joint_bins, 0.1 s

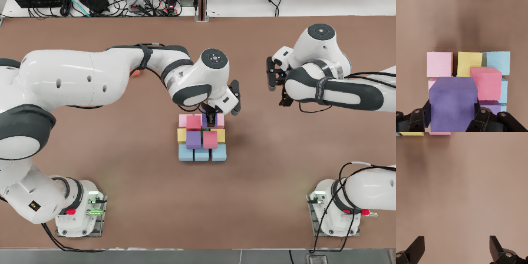R joints 9 -12 21 -145 5 134 -63, 386 -304 191, 1 -1 -100, 100 0 1, 86. L joints -39 18 -25 -109 8 126 22, 287 -14 186, -2 0 -100, -100 -1 2, 54. Camera -93 29 1035, 35 0 -94, 0 -100 0

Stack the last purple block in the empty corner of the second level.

128 128 128 128 128 128 128 255 128 128 128 128 128 128 128 41
